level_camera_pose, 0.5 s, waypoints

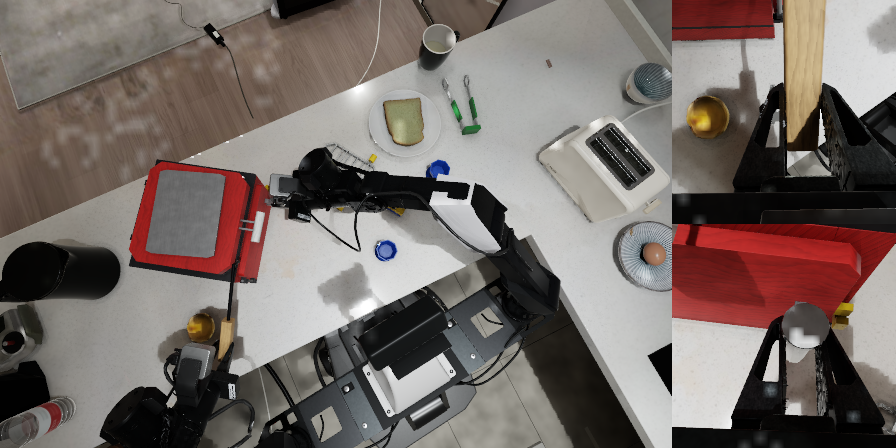R -128 703 179, -82 57 6, 7 0 100, 15. L -203 624 -117, 11 77 63, 99 -1 -16, 20. Camera 865, 0 98 18, 100 0 0
R468676295418557506507500600015 L449656221511577563599499484020

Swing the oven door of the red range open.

R468673295417555507508500600000 L449656221511577563599499484000
